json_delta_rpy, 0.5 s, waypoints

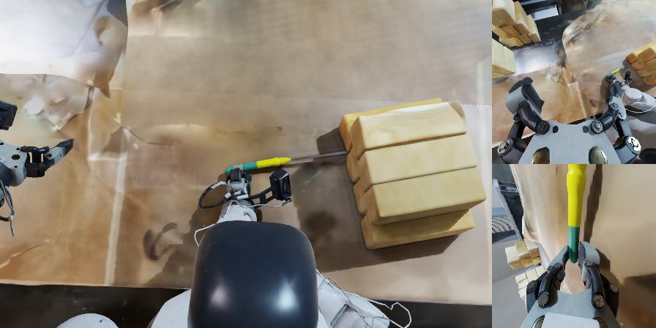R 421 27 28, 78 2 -63, -61 -20 -77, 17. L 355 354 507, 80 -20 -57, -25 -97 -1, 120. Camera 68 -7 1458, 25 1 -97, 5 -100 0

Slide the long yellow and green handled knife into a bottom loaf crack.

{"right": {"position": {"x": 0.9, "y": -12.8, "z": -1.3}, "rotation": {"roll": -0.1, "pitch": 0.1, "yaw": 0.0}, "grip": 0.00}}
